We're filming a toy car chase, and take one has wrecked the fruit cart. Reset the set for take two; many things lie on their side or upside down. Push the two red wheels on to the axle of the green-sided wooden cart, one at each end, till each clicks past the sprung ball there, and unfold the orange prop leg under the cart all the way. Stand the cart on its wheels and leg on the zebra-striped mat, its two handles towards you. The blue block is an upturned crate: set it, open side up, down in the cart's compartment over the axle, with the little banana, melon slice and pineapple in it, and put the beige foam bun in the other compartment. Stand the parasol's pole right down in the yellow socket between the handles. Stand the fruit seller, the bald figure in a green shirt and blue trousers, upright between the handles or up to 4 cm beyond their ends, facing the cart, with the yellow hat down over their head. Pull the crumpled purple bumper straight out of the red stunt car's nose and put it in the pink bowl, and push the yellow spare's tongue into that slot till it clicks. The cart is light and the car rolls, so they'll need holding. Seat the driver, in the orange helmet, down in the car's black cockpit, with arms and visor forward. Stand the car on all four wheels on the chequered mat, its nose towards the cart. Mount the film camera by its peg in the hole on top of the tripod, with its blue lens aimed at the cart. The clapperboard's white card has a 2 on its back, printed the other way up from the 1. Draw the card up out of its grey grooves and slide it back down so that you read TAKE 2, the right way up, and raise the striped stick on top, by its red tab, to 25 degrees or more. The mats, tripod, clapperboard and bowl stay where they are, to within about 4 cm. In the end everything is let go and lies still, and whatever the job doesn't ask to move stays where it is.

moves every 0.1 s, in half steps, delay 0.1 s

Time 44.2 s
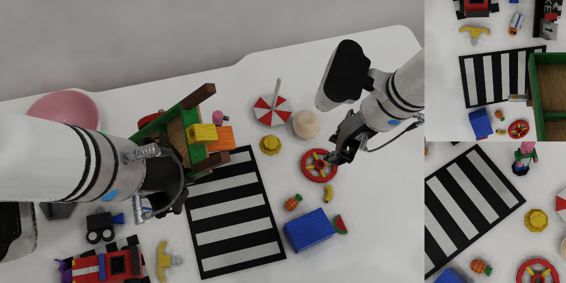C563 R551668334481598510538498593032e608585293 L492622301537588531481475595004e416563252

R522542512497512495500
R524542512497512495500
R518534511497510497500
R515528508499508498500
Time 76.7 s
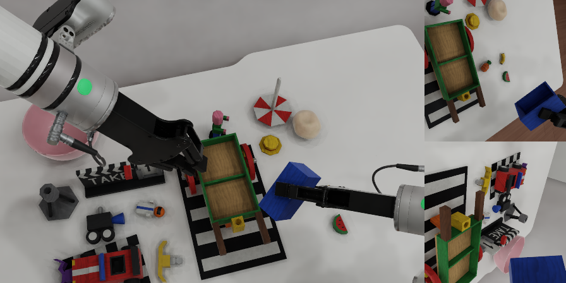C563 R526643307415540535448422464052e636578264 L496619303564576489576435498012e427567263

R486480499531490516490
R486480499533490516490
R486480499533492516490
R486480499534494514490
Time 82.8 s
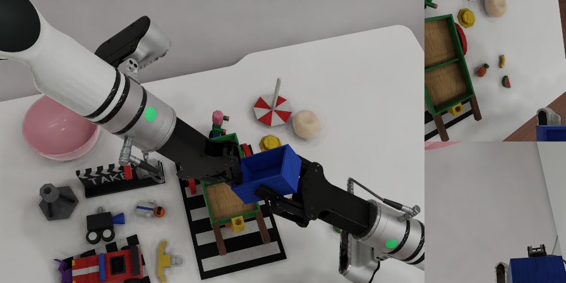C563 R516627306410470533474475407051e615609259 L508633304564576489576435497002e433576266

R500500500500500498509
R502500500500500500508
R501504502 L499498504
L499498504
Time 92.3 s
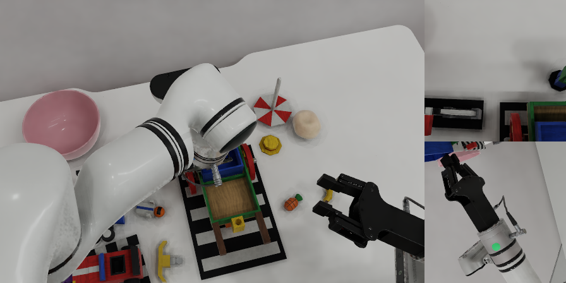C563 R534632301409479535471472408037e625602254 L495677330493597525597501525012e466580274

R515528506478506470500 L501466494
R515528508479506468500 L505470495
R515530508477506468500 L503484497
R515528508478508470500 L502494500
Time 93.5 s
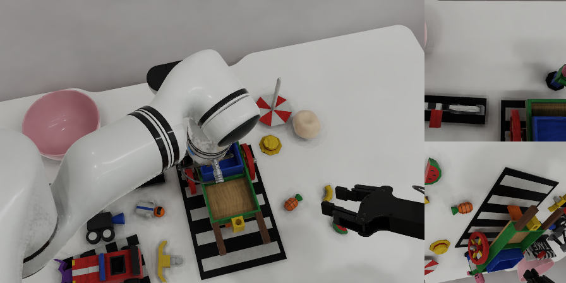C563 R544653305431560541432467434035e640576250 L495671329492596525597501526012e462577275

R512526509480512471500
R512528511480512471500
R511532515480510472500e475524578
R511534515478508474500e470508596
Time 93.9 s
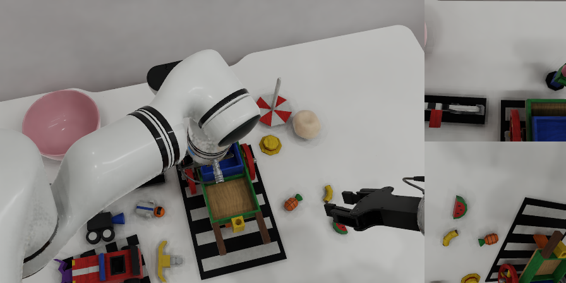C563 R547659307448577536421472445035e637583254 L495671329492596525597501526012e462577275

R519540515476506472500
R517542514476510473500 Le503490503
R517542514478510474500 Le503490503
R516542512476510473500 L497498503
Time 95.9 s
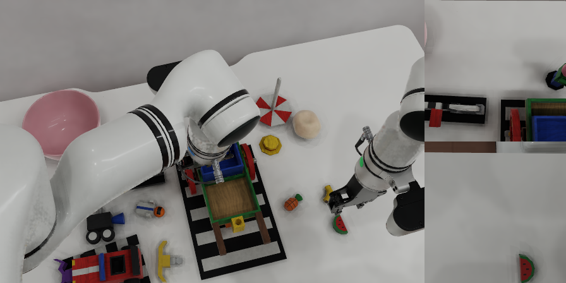C563 R559682313501600500404501471035e605589293 L495671328492597525597501526012e463576275

hold
R499520494
R501538488
R502548484500500502500
R501546486
R503538488
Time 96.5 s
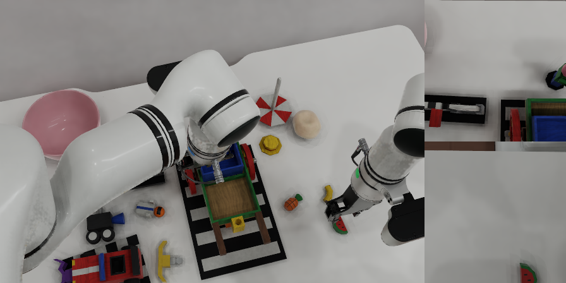C563 R559690311500600500404500471035e605592291 L495671328492597525597501526012e463576275

R501530494
R500526498
R500522498
R500518498
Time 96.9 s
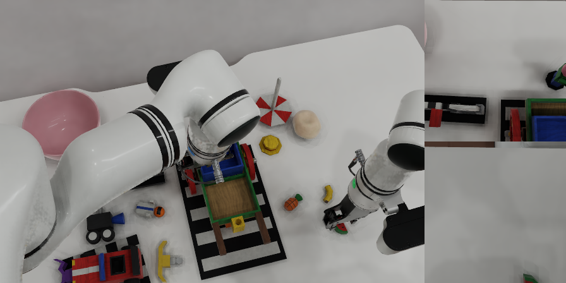C563 R559696310500600500404500471035e604595289 L495671328492597525597501526012e463576275

R500512500
R500512500
R500514500
R500516500
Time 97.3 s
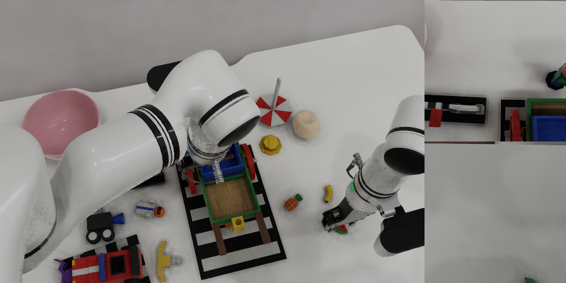C563 R559698310500600500404500471035e603596288 L495671328492597525597501526012e463576275

R500512500
R500506500
hold
hold
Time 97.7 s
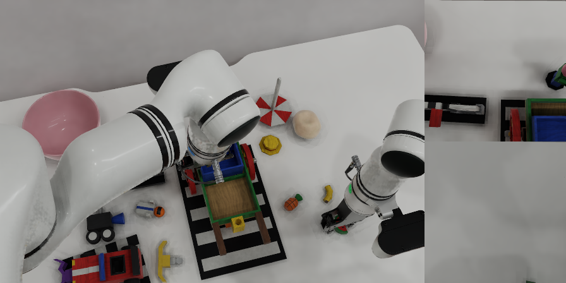C563 R559700310500600500404500471035e603597288 L495671328492597525597501526012e463576275

hold
R500502500502500500465
R500500500502500500465
R499500498500500500478
R500500500500500500483
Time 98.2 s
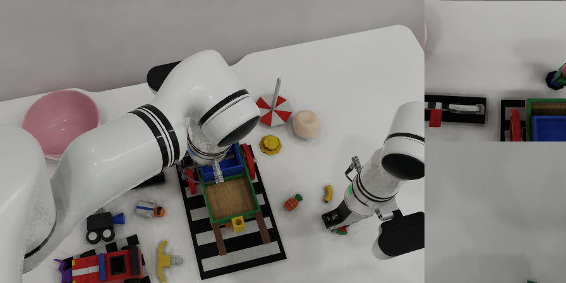C563 R559700310500600501404500471018e603597288 L495671328492597525597501526012e462576275

R500500500500500500483
R500500500500500500483
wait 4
R500474500 L488498497
R500450500 L477496494
R478442513503500505490 L465498491
R460444519504500507490 L461498491
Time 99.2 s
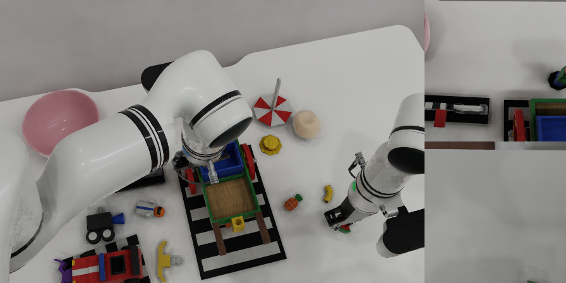C563 R558693310499600501404499471018e604594289 L492670328493596525597500526012e458575275

R461456517504500507490 L467498490
R456468520504500507490 L465498491
R445472524506500510490 L462498489
R432470527507500512490 L455498489
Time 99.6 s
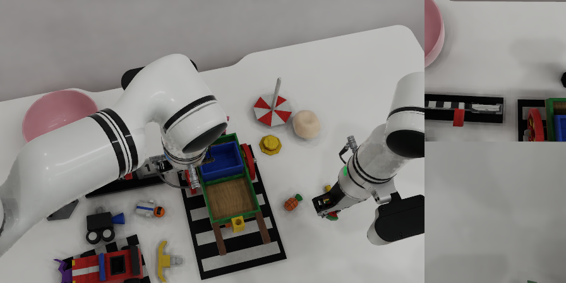C563 R550686313494600503404496471018e603592292 L487670326493597525597500526012e453574274

R457480516504500507490 L471498493
R455480518504500507490 L475498494
R445476522506502510490 L471498491
R432472527507500512490 L461498491
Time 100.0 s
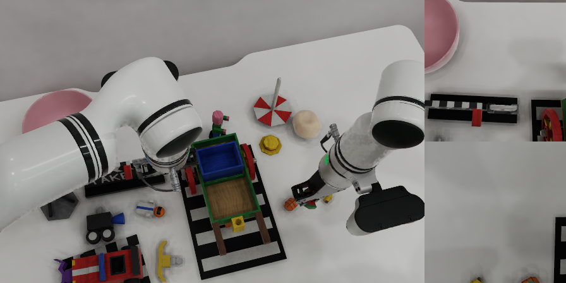C563 R540682317488599507405491471018e598591294 L481669324493597525597501526012e447574273

R458482519504500507490 L475500494
R458484519504500507490 L481500495
R445482524504502509490 L479498493
R429476530507502514490 L471498493
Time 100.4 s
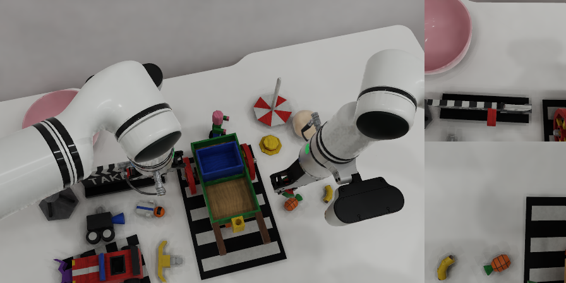C563 R528677322482598511405485471018e593591296 L475668323493597525597501526012e442573271

R456484520504500509490 L483500496
R458486521504500507490e481490510 L488500497
R446484528506502510490 L486500497
R433482529507500512490 L483500496
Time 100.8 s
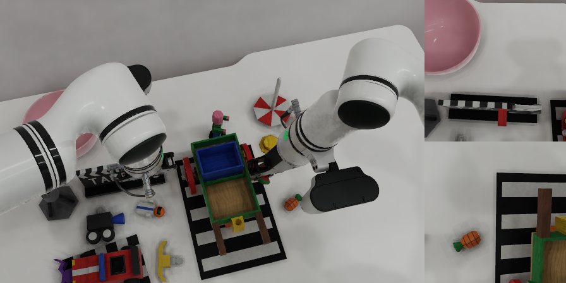C563 R517674327475596515406480471018e588590297 L472668322493596525597501526012e439572270

R458490519504500507490 L489500495
R463490518504500507490 L497502497
R462490520504502507490
R460488519504500509490
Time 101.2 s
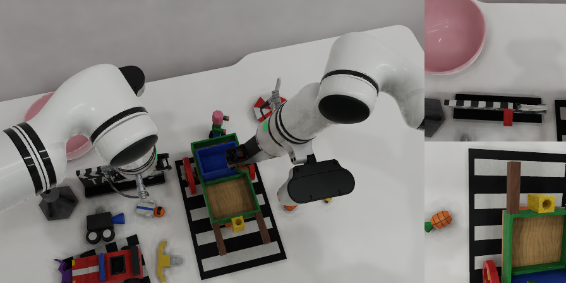C563 R510672330470594517407476471018e584590298 L471668322493596525597501526012e438572269

R470490515502500507490
R476492513
R480494507501500504490
R482500506
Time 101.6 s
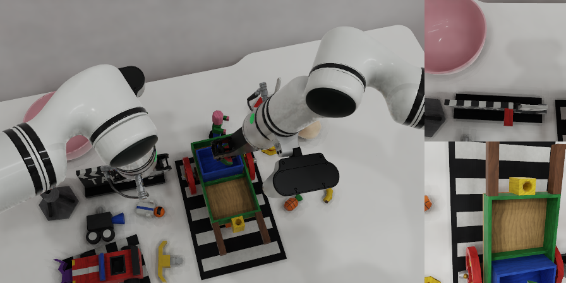C563 R504670333467592519408473470018e581589298 L471668322492596525597501526012e438572269

R486504507501500502490
R486506507
R486506507501500502490
R486506507501500502490
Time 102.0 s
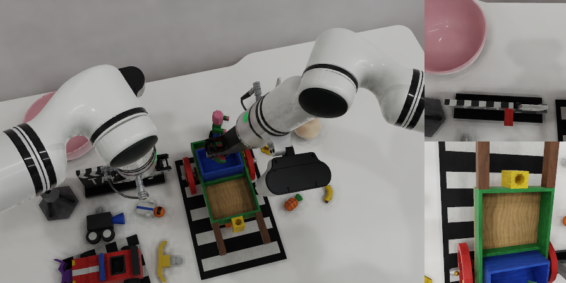C563 R501671334465592520409472470018e579590298 L471668322492597525597501526012e438572269

R492502506
R497500503
hold
hold
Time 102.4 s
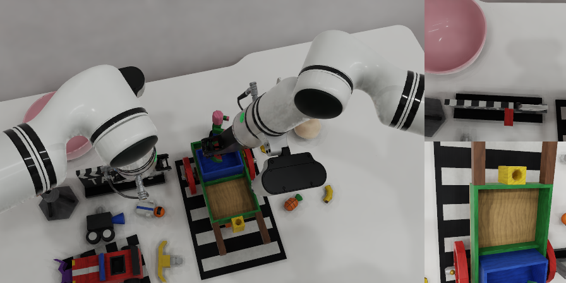C563 R500672335465591520409471470018e578591298 L471668322492597525597501526012e438572269

hold
R498516501501502502490
R496528499
R501528496
R502522499
R502522499
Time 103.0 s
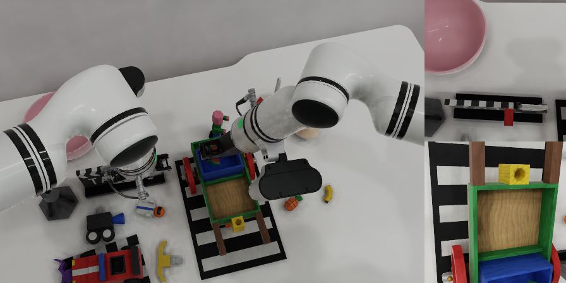C563 R500676335464591521409470470018e578593297 L471668322492597525597501526011e438572269

R503522497
R502518499
R504514501
R502514499
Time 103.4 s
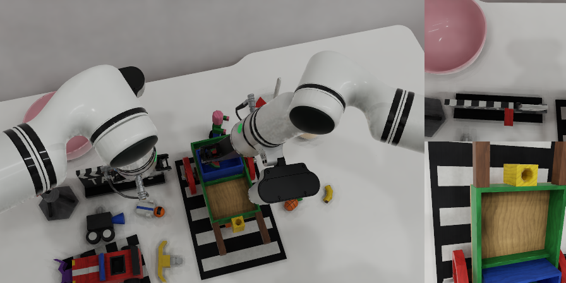C563 R500679335464591521409470470018e577594296 L471668322492597525597501526011e438572269

R502516499
R502518499
R502512499
R502506499
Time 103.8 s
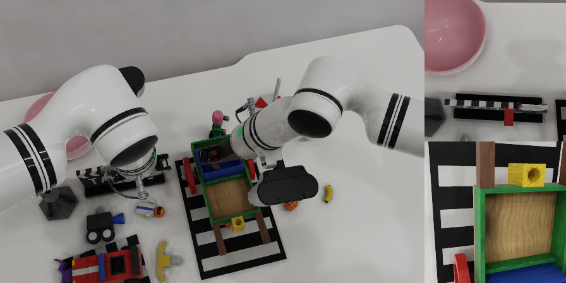C563 R500682335464591521409471470018e576595295 L471668322492597525597501526011e438572269

hold
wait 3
R500502498500500500514
R500500498500500500510
R500500498500500500508
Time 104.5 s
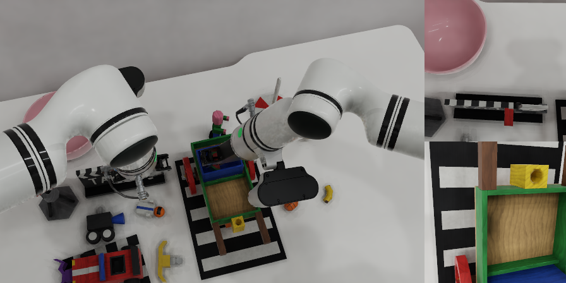C563 R500682335464591521409471471023e576595295 L471668322492597525597501526011e438572269

hold
hold
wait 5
R500476502
R499452504
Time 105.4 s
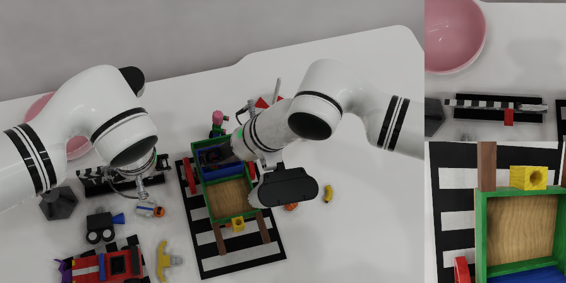C563 R500682334464591521409471471027e577595295 L471668322492597525597501526011e438572269

R504444501498508500500
R514450493497516497500
R527472484493522494500
R534488479492528492500
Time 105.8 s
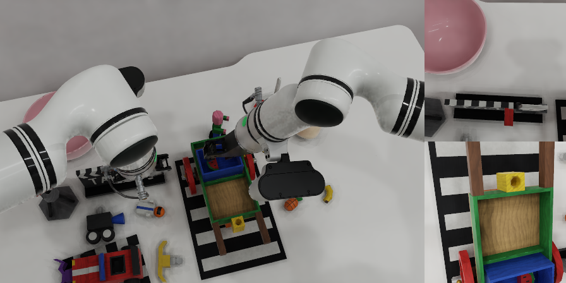C563 R503673333468592521406472480027e579591297 L471668322492597525597501526011e438572269

R541498477490532489500
R541500477490530491500
R539498477492530492500
R541498477492532490500
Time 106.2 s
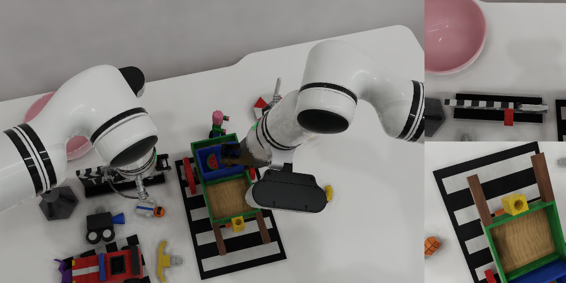C563 R513672328481596521403479508027e579591297 L471668322492597525597501526011e438572269

R539498477494532490500
R535498476494532490500
R535502476496532491500
R536504478496532491500
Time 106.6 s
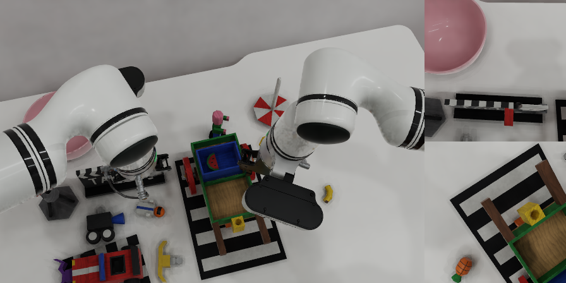C563 R521672324492598520406486531027e579592297 L471668322492597525597501526011e438572269

R536510480496532491500
R537516484498534489500
R535522490498532489500
R533524492498528491500
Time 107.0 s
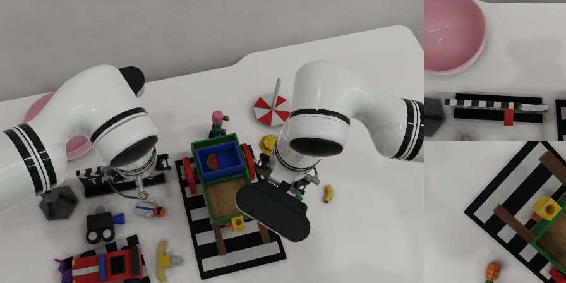C563 R528674321504598519416493553027e577594296 L471668322492597525597501526011e438572269

R524518496499520494500
R518516494499516494500
R515514496501514496500
R513512497501512496500
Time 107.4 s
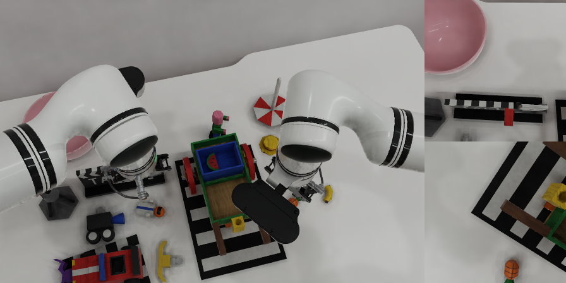C563 R533678321511598518425496565027e576596295 L471668322492597525597501526011e438572269

R513510497501512496500e496496501
R509508496499508496500
R508506500500506498500
R508508500500510498500
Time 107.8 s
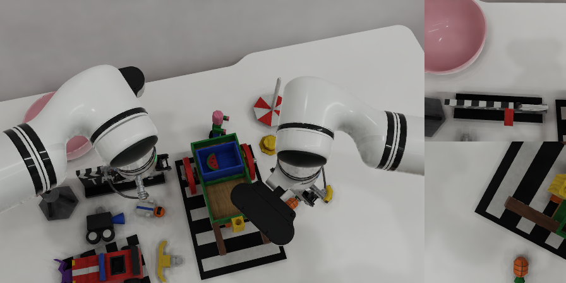C563 R536680320515597518430498571027e575596294 L471668322492597525597501526011e438572269

R509508498500510498500
R503506497
hold
hold
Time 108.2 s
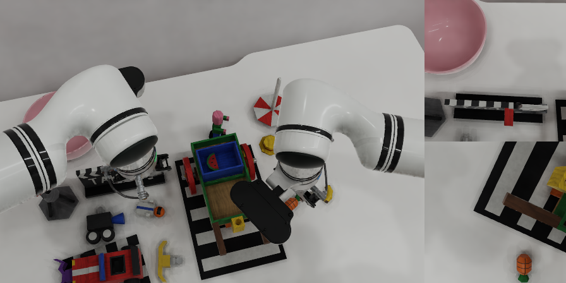C563 R537681320517597518433498575027e575596294 L471668322492597525597501526011e438572269

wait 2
R497520497499500498509
R495540497499500498509
R493550496500498498506
R497548497
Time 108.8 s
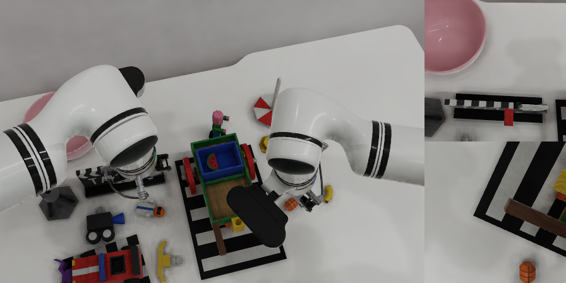C563 R537686320518597517433499575035e573598293 L471668322492597525597501526011e438572269

R499538496
R500530500
R501526502e493496502
R504522501e495492505
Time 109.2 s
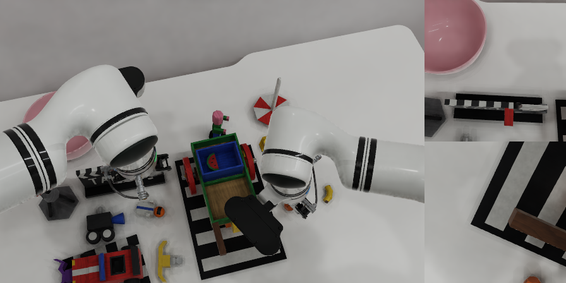C563 R537695319518597517433500574036e571600291 L471668322492597525597501526011e438572269

R503514505
R501508504
R500508502
R500512502
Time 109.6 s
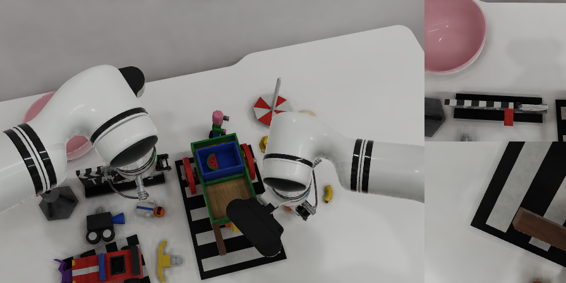C563 R537697320518597517433499574036e570600291 L471668322492597525597501526011e438572269

R501514502
R501512502
R500506500
Re497492505
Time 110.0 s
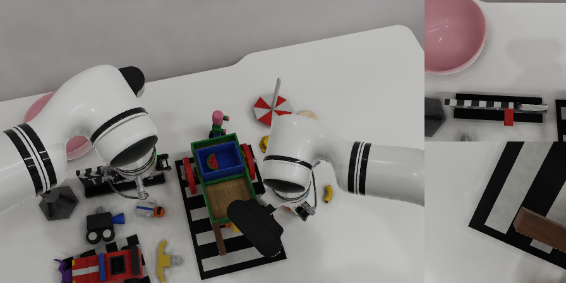C563 R538699320518597517433499574036e570600290 L471668322492597525597501526011e438572269

Re497492505
R499498504
R499498504
R497498503
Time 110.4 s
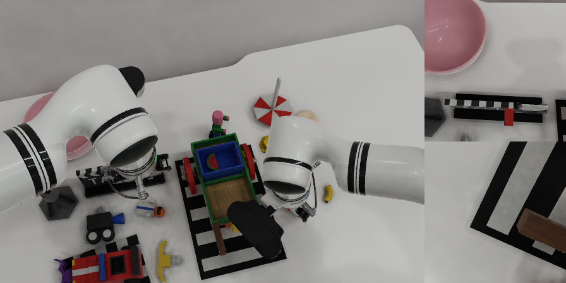C563 R538699320519597517433500574036e570600291 L471668322492597525597501526011e438572269

hold
hold
hold
hold
R500500500498500500464
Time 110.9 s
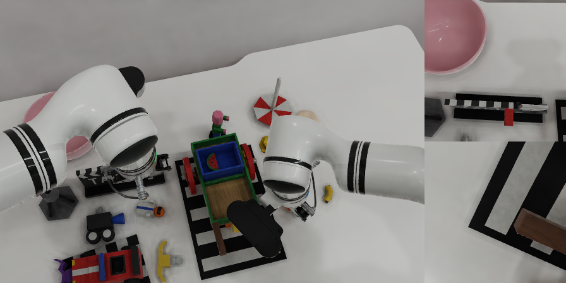C563 R538699320518597517433499574036e569599291 L471668322492597525597501526011e438572269

R500500500498500500464
R500500500500500500477
R499500498500500500482
R500500498500500500482
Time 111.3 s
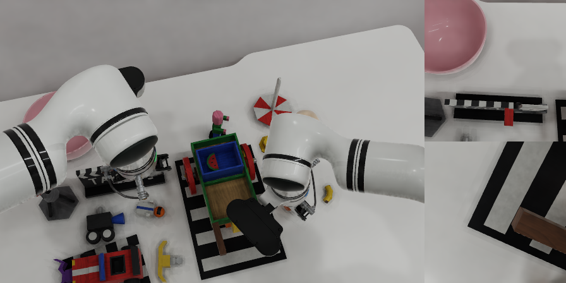C563 R537699320518597517433500574019e569599291 L471668322492597525597501526011e438572269

R502500499500500500482
hold
hold
hold
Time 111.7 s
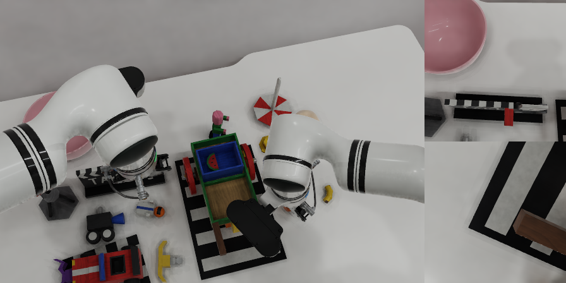C563 R537699320518597517433500574019e570599291 L471668322492597525597501526011e438572269

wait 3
R500476500
R500450500
R489438512500486502490
R479436520501474504490
R475448525502468507490
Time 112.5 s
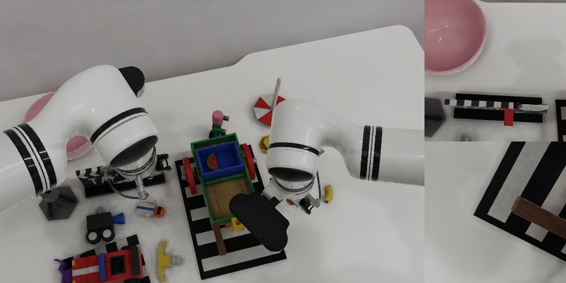C563 R537690321517597518428500570019e573596294 L471668322492597525597501526011e438572269

R471460528502464507490
R469466527502462507490
R467466527502462507490
R463466524504462507490
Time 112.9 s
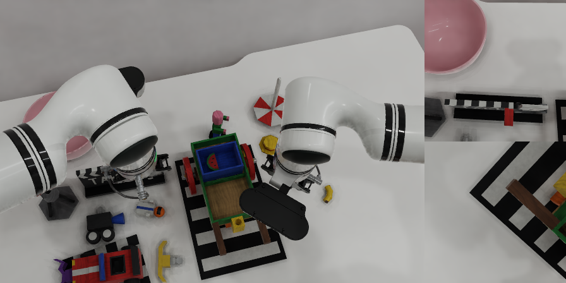C563 R531681327507597523411496545019e576590298 L471668322492597525597501526011e438572269

R457466523506464508490
R452468519507462506490
R448470518507462504490
R449472516507464504490
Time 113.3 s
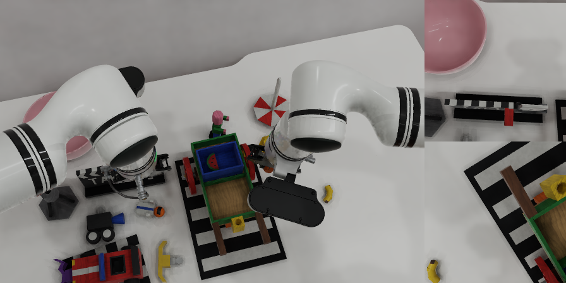C563 R524675331498596528403491522019e577586300 L471668322492597525597501526011e438572269

R449472514509464504490
R469482509506478501490
R470490505506478501490
R468494506508474502490
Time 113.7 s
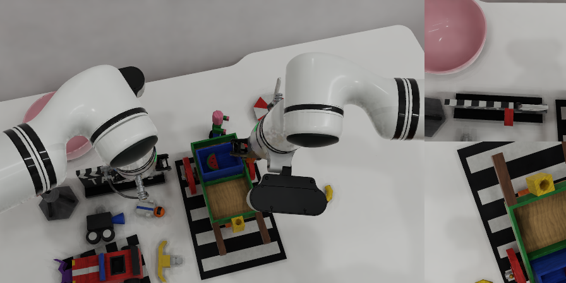C563 R516671333490595531401489500019e576584301 L471668322492597525597501526011e438572269

R472494505506480501490
R476498504506484501490
R475504502506484501490
R478506499504484501490
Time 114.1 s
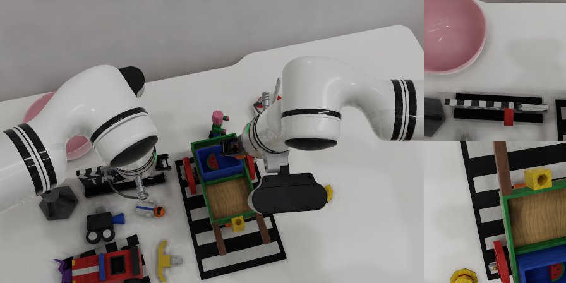C563 R511671335485593534402489485019e575583301 L471668322492597525597501526011e438572269

R482506498504486501490
R487502501504492501490
R486504497502492500490
R484506496502488500490
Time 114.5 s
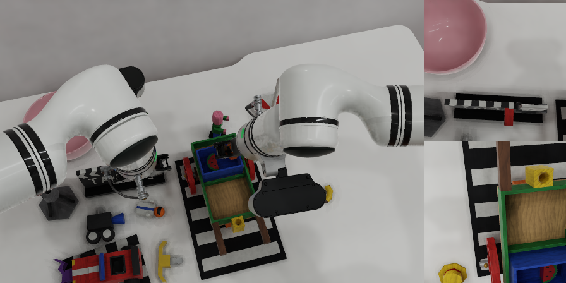C563 R508672335481592535403489477019e575584301 L471668322492597525597501526011e438572269

R482508498504488501490
R488506499502494500490
R495504497
hold
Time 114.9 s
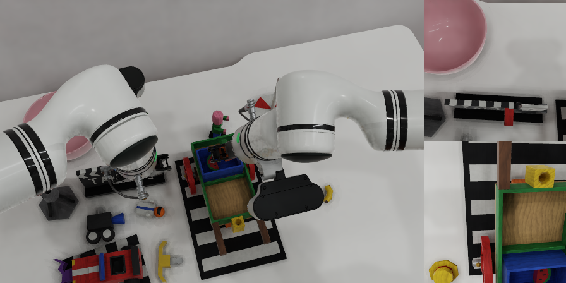C563 R506673335480591535405490472019e574584301 L471668322492597525597501526011e438572269

R497500497
R497500497
R497500497
R497500497
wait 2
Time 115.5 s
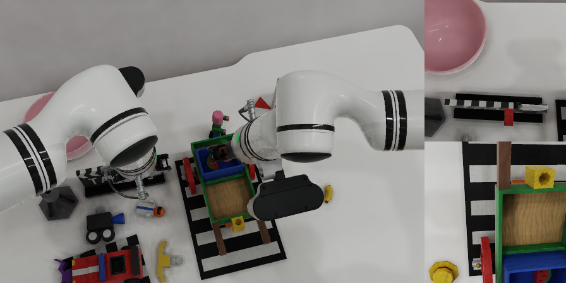C563 R506673334479591535405490472019e574585301 L471668322492597525597501526011e438572269

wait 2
R498512500
R498522500
R502526500502500499490
R504520501
R502514499
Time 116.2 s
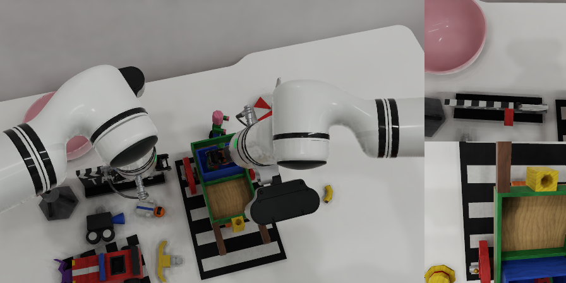C563 R505676334479591536405490471019e573586300 L471668322492597525597501526011e438572269

R504514501
R503516503
R503516503
R504514501
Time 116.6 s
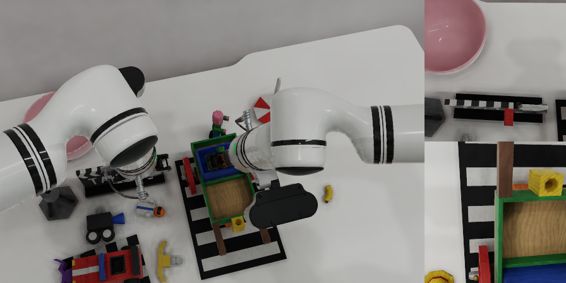C563 R505679334479591536405490471019e573588299 L471668322492597525597501526011e438572269

R504510501
R504506501
R503502503
hold
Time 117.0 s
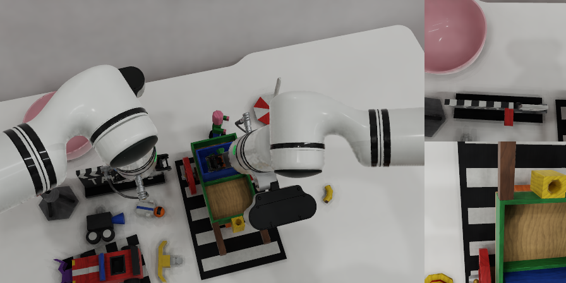C563 R505680334479591536405490471019e572588299 L471668322492597525597501526011e438572269

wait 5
R500500500500500500514
R500500500500500500510
R500500500500500500508
hold
hold
